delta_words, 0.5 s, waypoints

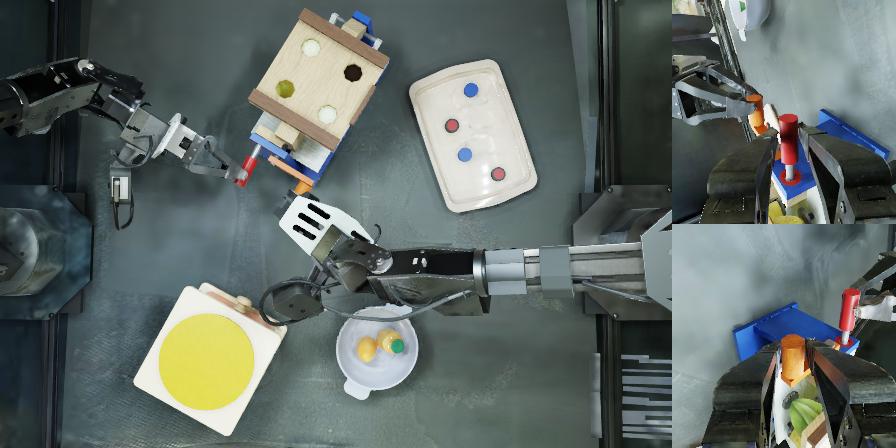R -53 744 73, -50 76 41, -65 -65 39, 18. L -135 745 114, 77 42 -48, -36 91 22, 14. Camera 856, 0 100 6, 100 0 0

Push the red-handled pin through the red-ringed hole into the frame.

R right 1 down 1 away 1 tipaway 0 close 18 L right 11 up 1 away 20 ccw 1 close 14
